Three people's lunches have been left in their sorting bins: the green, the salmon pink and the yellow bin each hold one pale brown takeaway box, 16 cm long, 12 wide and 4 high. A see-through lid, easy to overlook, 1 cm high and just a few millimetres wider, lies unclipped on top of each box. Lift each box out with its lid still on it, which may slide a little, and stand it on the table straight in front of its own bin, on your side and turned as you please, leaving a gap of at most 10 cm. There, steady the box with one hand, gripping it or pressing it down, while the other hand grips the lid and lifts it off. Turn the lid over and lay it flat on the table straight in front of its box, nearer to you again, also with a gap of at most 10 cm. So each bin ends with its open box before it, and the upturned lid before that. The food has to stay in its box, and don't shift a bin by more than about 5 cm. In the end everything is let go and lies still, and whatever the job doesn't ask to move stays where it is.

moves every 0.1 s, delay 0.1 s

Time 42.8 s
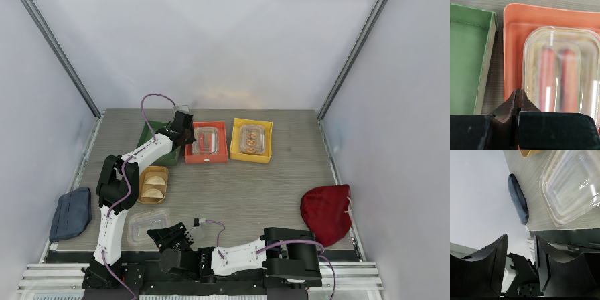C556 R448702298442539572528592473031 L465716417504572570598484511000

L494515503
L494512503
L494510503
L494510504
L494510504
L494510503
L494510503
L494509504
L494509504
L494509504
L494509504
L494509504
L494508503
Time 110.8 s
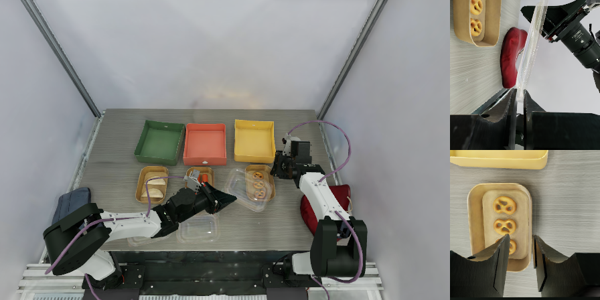C556 R557706360483577562598517506027 L513699336580529553523404518007

R500484505505502501500 L520526482496484502494
R500484505505502501500 L519527483497483503494
R500484505505502501500 L520525483498483503494
R500484505505502501500 L522521484499484502494
R500484505505502501500 L523521485499484502494
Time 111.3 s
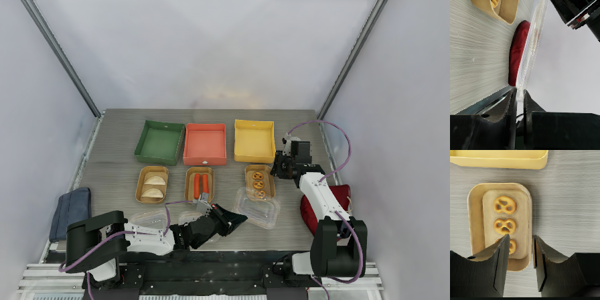C556 R557706360483577562598517506027 L521708322572535560523406526007

R500484505505502501500 L522525484499484504494
R500485505504502501500 L518526487499485505494
R500486505504502501500 L512532491499487505494
R500490504503502501500 L506538497499488505494
R500495502 L502544503500491505494
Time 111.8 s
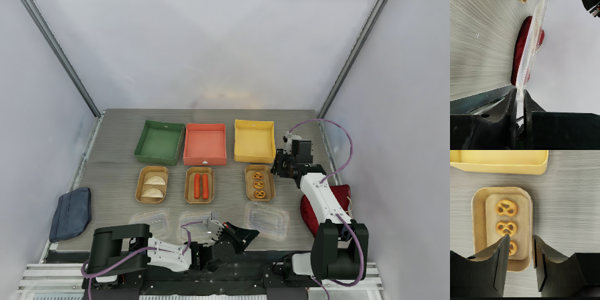C556 R557703360484575564598516506027 L530715311565536567520407531007

R500497501 L500546505501493504494
R500497501 L501531506501495502494
R500497501 L502514505502497500494
R500497501 L503504505501497500514
R500497501 L503502505
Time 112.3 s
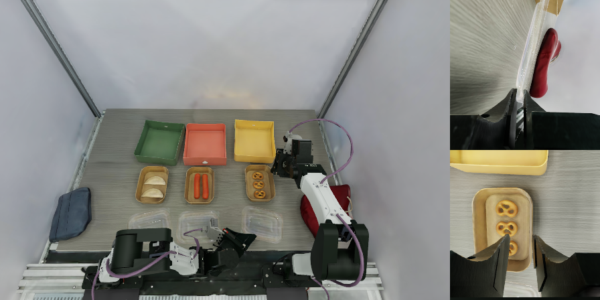C556 R557703361484575564598516506027 L529728312559540570522408534007

R500497501 L502505504500498502514
R500498501 L502507504499498503500
L502508503499499504512
L502510503498499505511
L502510502499500505508
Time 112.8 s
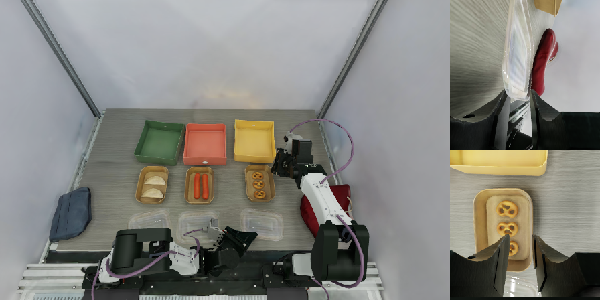C556 R557702361484575565598517505027 L529728312559540570521409535027

L502509502500500505500
L499507497500500504500
L495505492500500504500
L493497489500500504500
L490490489501500504500
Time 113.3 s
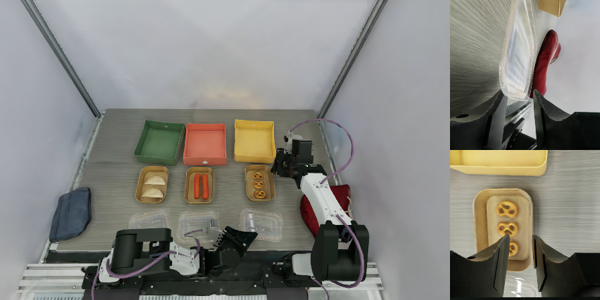C556 R557702361484575565598517505027 L529729311559542569521409537031

L490474494501499504500
L492465500502498503500
L493465504502498504500
L494479504502498505500
L496486504502498507500
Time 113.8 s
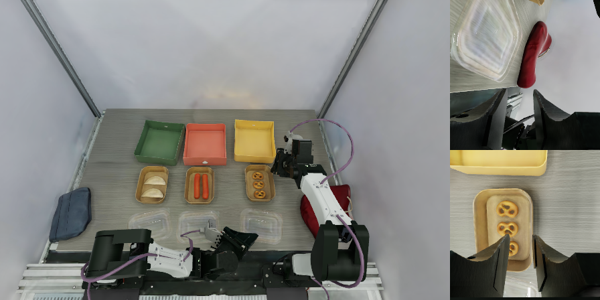C556 R557702361484575565598517505027 L527717308561541568520409537031

L498489503502498507500
L499486503502498506500
L499482504502498504500
L499483503502499503500
L499486503502499503500
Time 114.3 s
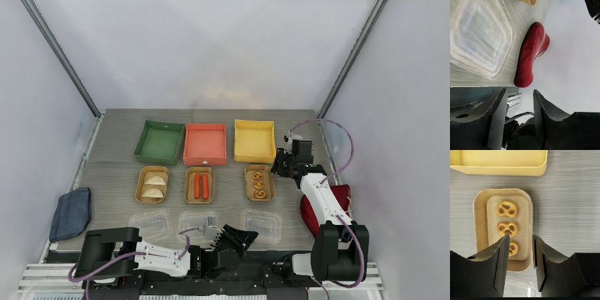C556 R557702361484575565598517505027 L527713308559543569522410537031

L499488503502499503500
L500488503502499503500
L501486503502499503500
L501488503502499502500
L501490503502499502500
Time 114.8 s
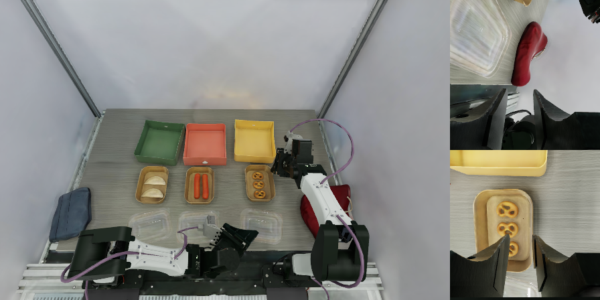C556 R557702361484574565598517505027 L526709308559543569523410537031

L500494503502499502500
L500496503502499503500
L500495503502499503500
L500495503502499502500
L501494503502499502500
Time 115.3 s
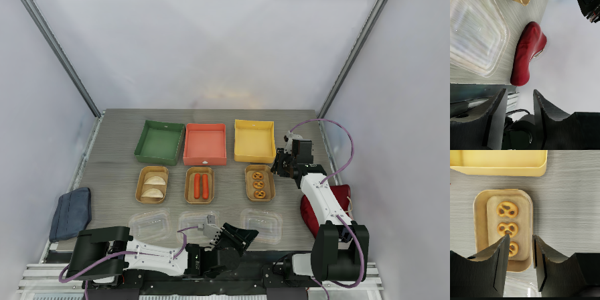C556 R557702361484574565598517505027 L526708308558544569523410537031

L501494503
L501494503
L501494503
L501494503
L501494503
L501494503
L500496502
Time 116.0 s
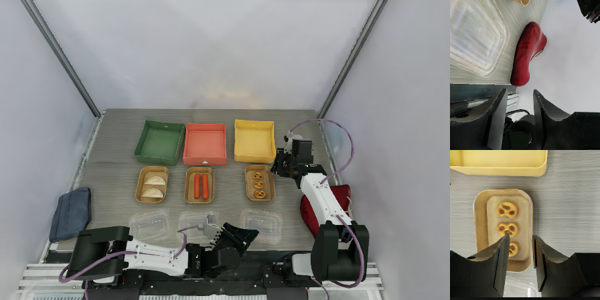C556 R557702361484574565598517505027 L526708308558544569523410537031

L499498502
hold
hold
hold
hold
hold
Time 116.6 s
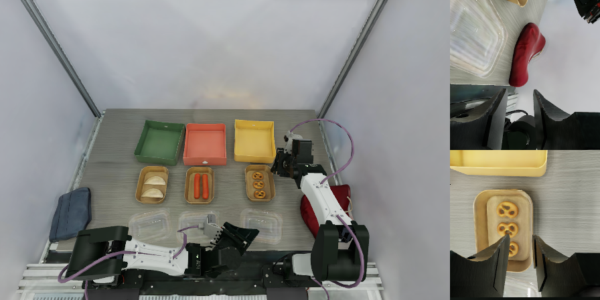C556 R557702361484574565598517505027 L526707309558543569524410537031

hold
hold
hold
hold
hold
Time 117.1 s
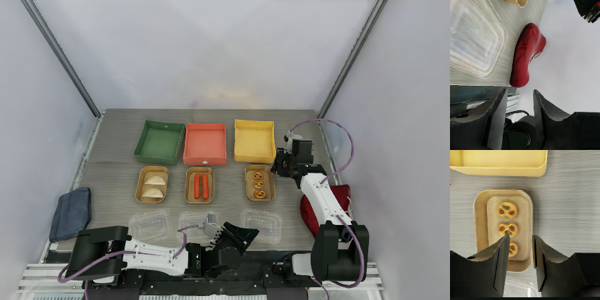C556 R557702361484574565598517505027 L526707309557543570525410536031

hold
hold
hold
hold
hold
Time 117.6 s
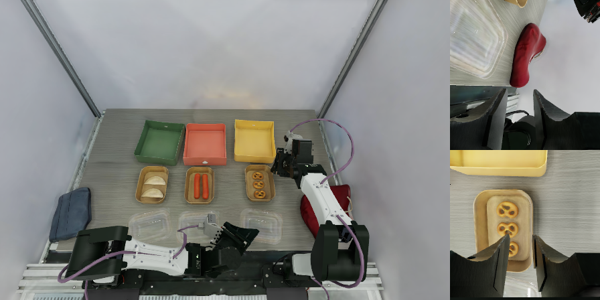C556 R557702361484574565598517505027 L526707309557543570525410536031

done
